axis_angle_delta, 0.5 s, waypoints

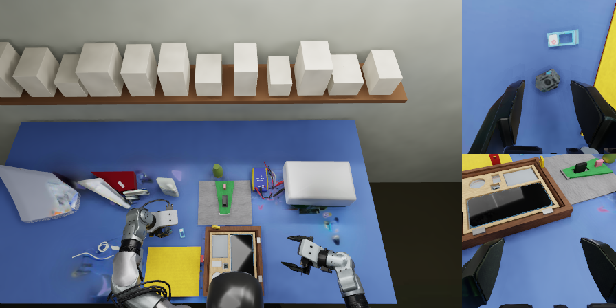R 226 -156 94, 26 82 -50, 95 -31 -1, 75. L 298 261 37, 5 -33 -94, -98 -19 2, 43. Camera 49 15 1095, 46 2 -89, 4 -100 -1

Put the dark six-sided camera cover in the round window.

right position: 0.0 0.0 0.0; rotation: -0.41 0.91 -0.08 0.1; gripper: 7.5
left position: -0.2 0.0 -2.8; rotation: -0.02 0.03 1.00 4.4; gripper: 4.4
